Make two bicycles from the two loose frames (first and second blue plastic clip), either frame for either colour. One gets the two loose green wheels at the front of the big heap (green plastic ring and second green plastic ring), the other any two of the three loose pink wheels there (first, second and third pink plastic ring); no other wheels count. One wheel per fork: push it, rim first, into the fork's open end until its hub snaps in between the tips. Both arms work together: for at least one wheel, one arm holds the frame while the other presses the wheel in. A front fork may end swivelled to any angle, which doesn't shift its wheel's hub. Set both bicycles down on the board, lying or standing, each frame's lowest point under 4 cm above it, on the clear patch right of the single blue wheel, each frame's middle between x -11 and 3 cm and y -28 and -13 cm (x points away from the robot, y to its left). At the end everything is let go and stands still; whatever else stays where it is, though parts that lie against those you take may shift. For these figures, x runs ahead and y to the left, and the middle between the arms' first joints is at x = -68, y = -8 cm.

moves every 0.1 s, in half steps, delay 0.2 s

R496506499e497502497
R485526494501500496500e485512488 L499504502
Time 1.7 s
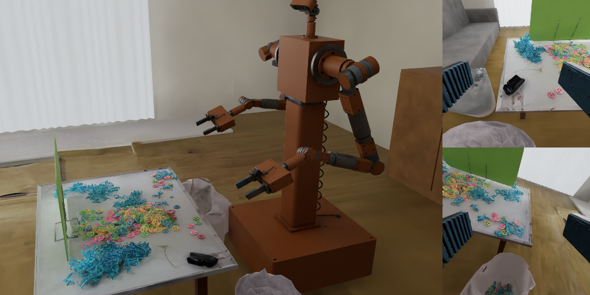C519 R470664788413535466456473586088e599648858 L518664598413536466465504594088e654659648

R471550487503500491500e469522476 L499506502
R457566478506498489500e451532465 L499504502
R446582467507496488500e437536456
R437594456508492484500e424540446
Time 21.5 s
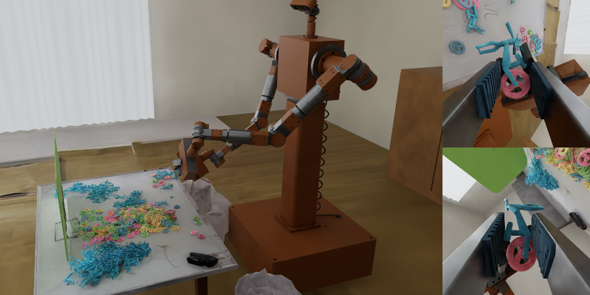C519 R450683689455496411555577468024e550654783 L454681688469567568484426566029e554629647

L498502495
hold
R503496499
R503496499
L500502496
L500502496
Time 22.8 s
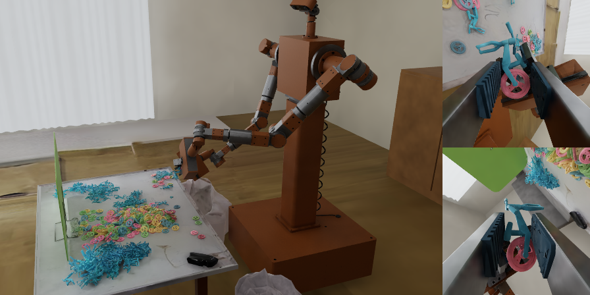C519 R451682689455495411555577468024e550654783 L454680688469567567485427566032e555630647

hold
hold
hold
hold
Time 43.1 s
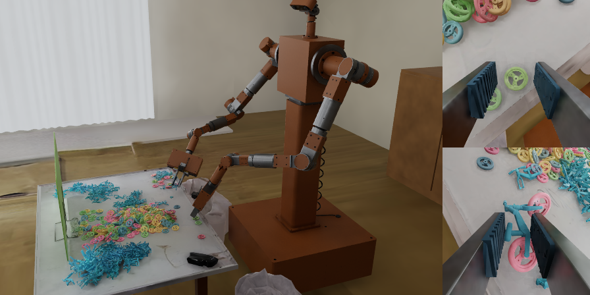C519 R441717723464571440407467518023e520652824 L469721660454588515530499595037e577645623

hold
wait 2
R500504500
R502508501
R503510499
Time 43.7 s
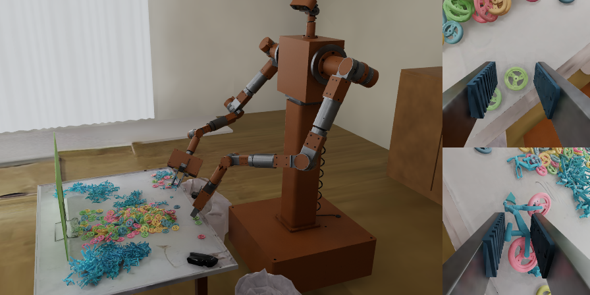C519 R441717723463571440408466517023e520652826 L469721660454588515530499595037e577645623

R501510498
R500510500
R500508500
R502508501
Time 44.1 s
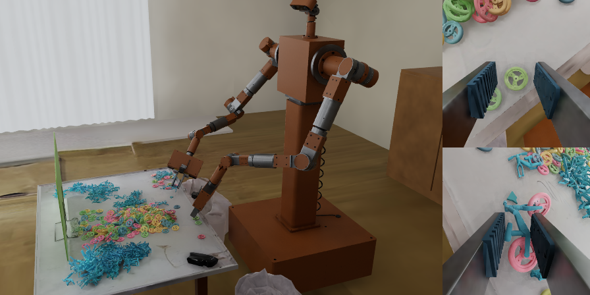C519 R441719723463571440408465517023e521652826 L469721660454588515530499595037e577645623

R502508501
R500510500
R501510498
R503508499
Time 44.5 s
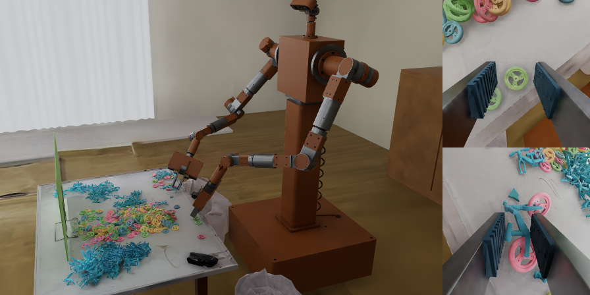C519 R441721723463571440408465517023e521652825 L469721660454588515530499595037e577645623

R503508499
R500506500
hold
hold
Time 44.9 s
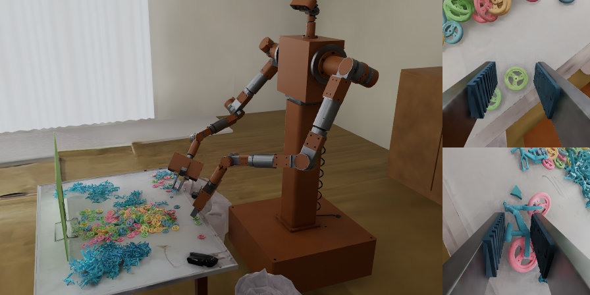C519 R442722723463571440408465517023e521652825 L469721660454588515530499595037e577645623

hold
hold
R500500500500500500514
R500500500501500498508
hold
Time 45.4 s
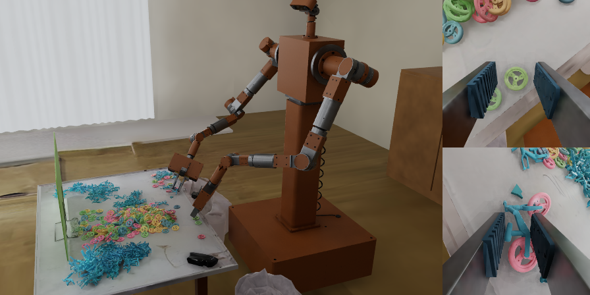C519 R442723723463571440408466517025e521652824 L469721660454588515530499595037e577645623

hold
hold
hold
hold
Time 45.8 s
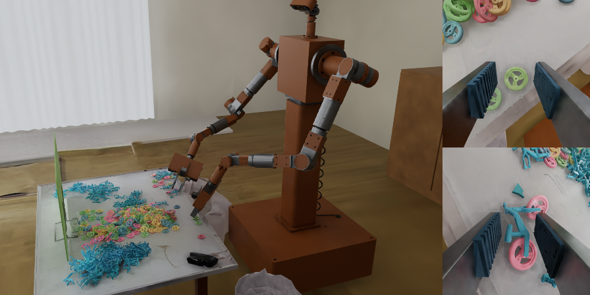C519 R442723723463571440407466516031e521652825 L469721660454588515530499595037e577645623

R500488500
R500476500
R498474499
R499476502499500502528
R500474500499500502529
R500472500500500500519
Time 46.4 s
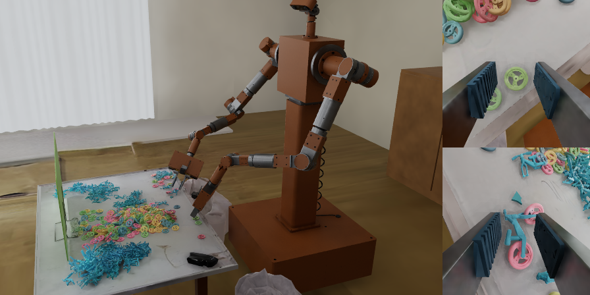C519 R442718722463571440407466516040e521652825 L469721660454588515530499595037e577645623

R500472500500500500507
R497484501
R497496501
R500500500
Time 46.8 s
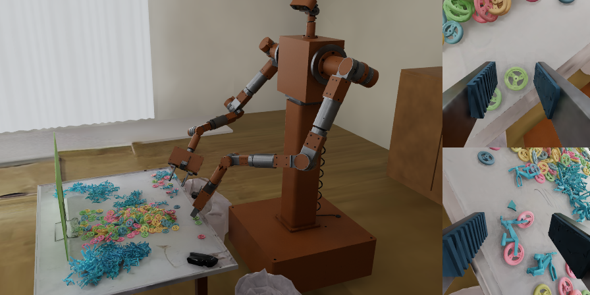C519 R442713722463570439408466516059e520652827 L469721660454588515530499595037e577645623

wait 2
R496498499500502500500e499500497
R481492495498508499500e499500487
R460486492496516500500e500502472
R447482487491524501500e502502460
